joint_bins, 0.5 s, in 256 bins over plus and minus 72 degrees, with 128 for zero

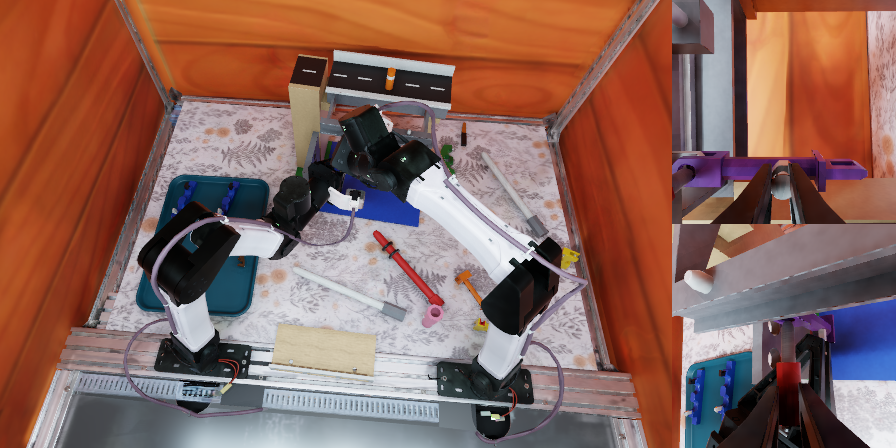R joints 46 106 105 -44 12 55, 389 29 256, 63 34 -70, -8 -86 -50, 12. L joints -35 103 43 59 -5 91, 424 35 195, 87 -50 -1, 0 1 -100, 11. Camera -135 19 940, 47 2 -88, 8 -100 2

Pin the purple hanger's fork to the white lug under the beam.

127 128 128 128 128 128 0 128 128 128 128 128 128 0
